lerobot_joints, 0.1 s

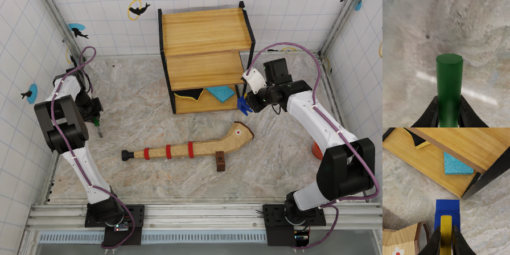R joints 15 86 70 -38 -13 -20, 368 -169 181, 49 35 -80, 62 -78 4, 11. L joints 17 121 92 -61 0 -6, 376 432 44, 0 0 -100, 42 -91 0, 18. Camera -179 5 951, 49 3 -87, 0 -100 -4
{"right_j1.pos": 15.2, "right_j2.pos": 86.1, "right_j3.pos": 69.6, "right_j4.pos": -38.5, "right_j5.pos": -13.3, "right_j6.pos": -20.4, "right_grip.pos": 11, "left_j1.pos": 17.4, "left_j2.pos": 120.8, "left_j3.pos": 91.6, "left_j4.pos": -61.0, "left_j5.pos": -0.3, "left_j6.pos": -6.1, "left_grip.pos": 18}

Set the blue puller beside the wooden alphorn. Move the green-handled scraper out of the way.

{"right_j1.pos": 19.8, "right_j2.pos": 86.4, "right_j3.pos": 73.2, "right_j4.pos": -41.0, "right_j5.pos": -16.4, "right_j6.pos": -23.8, "right_grip.pos": 0, "left_j1.pos": 14.9, "left_j2.pos": 121.5, "left_j3.pos": 95.0, "left_j4.pos": -64.6, "left_j5.pos": 0.1, "left_j6.pos": -19.2, "left_grip.pos": 4}
